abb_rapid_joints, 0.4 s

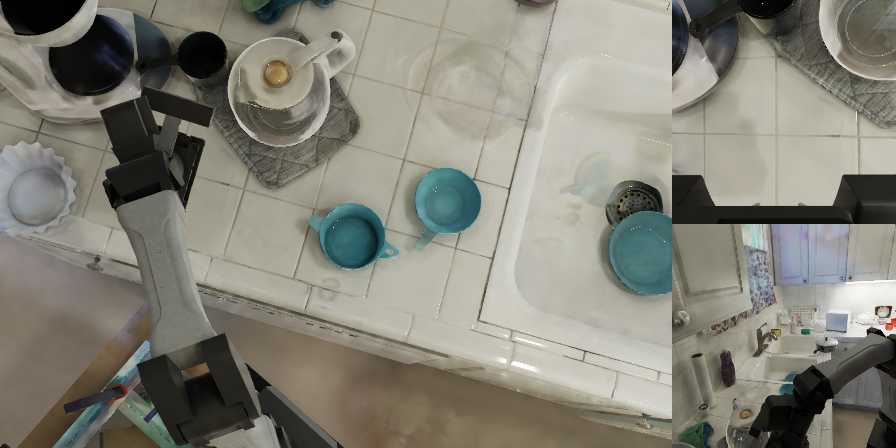R joints 61 106 88 -52 4 36, 183 352 104, 24 27 -93, 42 -89 -15, 33. Camera 148 -1 1252, 14 12 -98, 66 -75 0
MoveAbsJ [60.6,105.7,88.3,-51.8,4.4,36.0], vmax, fine, tool0;
g_MoveTo 32.6;

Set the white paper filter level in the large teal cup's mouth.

MoveAbsJ [70.9,106.2,81.3,-30.8,-3.1,44.8], vmax, fine, tool0;
g_MoveTo 32.4;
